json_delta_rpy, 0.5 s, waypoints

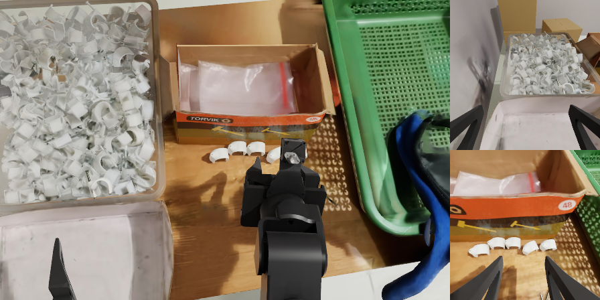R 536 -93 77, 78 -13 -61, -13 -99 4, 48. L 438 241 144, 93 2 -36, 1 -100 -3, 99. Camera 373 56 709, 29 -12 -95, -10 -99 9

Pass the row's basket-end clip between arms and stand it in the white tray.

{"right": {"position": {"x": -7.8, "y": -38.3, "z": -24.7}, "rotation": {"roll": 0.3, "pitch": -0.4, "yaw": -7.8}, "grip": 0.50}, "left": {"position": {"x": 0.0, "y": 0.0, "z": 0.1}}}
